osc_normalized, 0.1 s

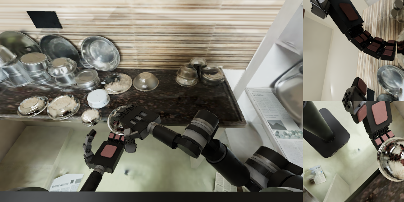R 406 94 82, -28 81 -52, 84 -6 -54, 117, tips -36 84 168, 72 210 226, 74 236 199, 69 257 169. L 460 235 98, 75 63 19, -63 78 -8, 117, tips -32 -92 164, 56 -218 212, 49 -245 187, 49 -262 153. Base. Camera 110 1 685, 66 1 -75, 0 -100 -1

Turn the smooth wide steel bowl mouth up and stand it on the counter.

[0.000, 0.000, 0.000, -0.003, -0.008, 0.002, -1.00, 0.000, 0.000, 0.000, 0.000, 0.000, 0.000, 0.000, 0.000, 0.000, 0.000, 0.000, 0.000, 0.007, 0.001, 0.018, 0.000, 0.000, 0.000, -0.92, 0.000, 0.000, 0.000, 0.000, 0.000, 0.000, 0.000, 0.000, 0.000, 0.011, 0.001, -0.002, 0.000, 0.000, 0.000]
